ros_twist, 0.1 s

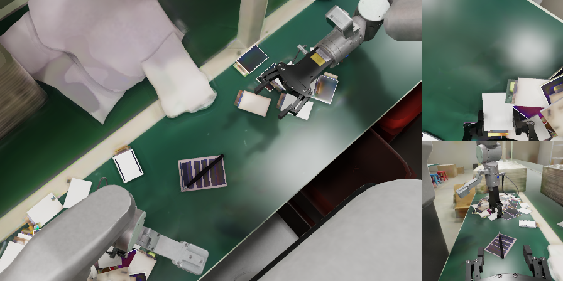R 304 -242 138, 0 100 -9, 100 0 0, 60. L 297 125 19, 5 3 -100, -49 87 1, 43. Camera 138 54 844, 24 -20 -95, -65 -76 0

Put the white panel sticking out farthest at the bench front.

right_twist: {linear: {x: 0.000, y: 0.000, z: 0.000}, angular: {x: 0.00, y: 0.00, z: 0.00}}
right_gripper: {position: 0.060}
left_twist: {linear: {x: 0.000, y: -0.003, z: -0.006}, angular: {x: -0.01, y: 0.05, z: -0.06}}
left_gripper: {position: 0.038}
